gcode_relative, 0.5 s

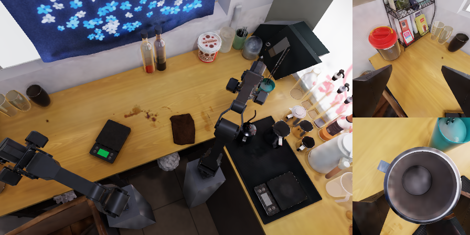R 256 -518 119, 21 -26 -94, -76 -65 1, 75. L 248 461 291, 55 56 -62, 71 -70 -1, 86. Camera -195 17 1143, 40 -15 -90, -36 -93 0

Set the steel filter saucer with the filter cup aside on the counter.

T1 G91 G1 X10.6 Y21.4 Z-1.2 A0.0 B0.0 C3.5 S64.4
